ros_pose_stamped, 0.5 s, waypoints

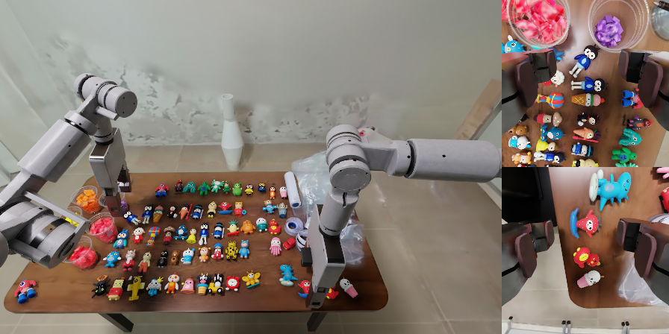R 346 -170 63, 0 0 -100, 100 -8 0, 101. L 618 477 112, -1 18 -98, 100 10 1, 100. Base. Camera 60 1 801, 73 0 -68, 0 -100 -1
right_pose: {position: {x: 0.3463, y: -0.1696, z: 0.0627}, orientation: {x: -0.736, y: -0.677, z: 0.002, w: 0.000}}
right_gripper: {position: 0.1010}
left_pose: {position: {x: 0.6183, y: 0.4767, z: 0.1119}, orientation: {x: -0.669, y: -0.738, z: -0.066, w: 0.064}}
left_gripper: {position: 0.1000}
base: {forward: 0.0000, left: 0.0000, turn_left: 0.000}

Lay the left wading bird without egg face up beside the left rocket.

right_pose: {position: {x: 0.3460, y: -0.1694, z: 0.0626}, orientation: {x: -0.735, y: -0.678, z: 0.003, w: -0.001}}
left_pose: {position: {x: 0.6204, y: 0.4628, z: 0.1058}, orientation: {x: -0.676, y: -0.730, z: -0.067, w: 0.075}}
